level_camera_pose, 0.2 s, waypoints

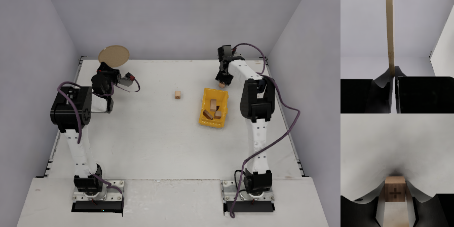R 295 843 673, 30 84 45, 84 -1 -54, 30. L -324 711 677, 1 2 100, 0 100 -2, 5. Camera 870, 0 87 49, 100 0 0
R574711418530584545584499446030 L419678419501502600500600498005

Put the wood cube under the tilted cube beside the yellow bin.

R566697415531585542580501440018 L419678419501502600500600498000
